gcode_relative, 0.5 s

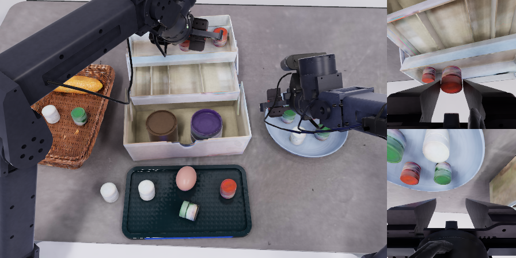R 413 -200 82, 66 14 -74, -21 98 0, 54. L 461 36 212, 60 -13 -79, 21 98 -1, 33. Camera -102 -8 715, 56 3 -83, 4 -100 0

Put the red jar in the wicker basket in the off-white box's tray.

T1 G91 G1 X0.0 Y0.0 Z0.0 A0.0 B0.0 C0.0 S54.5
T2 G91 G1 X20.5 Y-27.7 Z-0.6 A0.3 B-1.3 C-0.9 S18.9
